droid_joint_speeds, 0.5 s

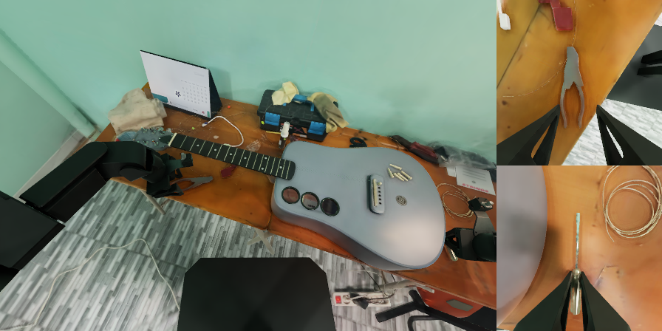R joints 36 44 -16 -94 -47 4 49, 312 -501 14, 35 -3 -94, -8 -100 0, 14. L joints 20 -42 -36 85 36 -54 -57, 463 234 32, 6 -33 -94, -98 -22 2, 56. Torso joints 100. Base. Camera 217 28 573, 50 0 -87, 0 -100 0

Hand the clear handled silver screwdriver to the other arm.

[0.00, 0.00, 0.00, 0.00, 0.00, 0.00, 0.00, 1.00, 0.02, -0.03, 0.01, 0.01, 0.01, 0.00, 0.00, 0.43, 0.000, 0.000, 0.000, 0.000]
